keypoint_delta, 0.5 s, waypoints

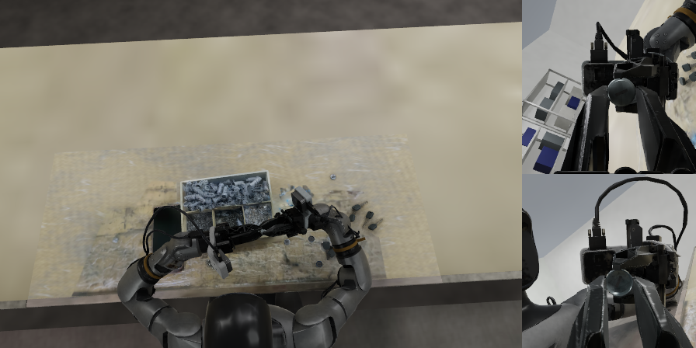R 2 739 144, -84 -45 -31, -52 47 72, 16. L -15 736 139, 98 -8 18, 15 89 -43, 16. Camera 951, -1 94 35, 100 1 0

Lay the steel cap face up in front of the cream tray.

R500500500507493490492507511 L500500500499494503501506497
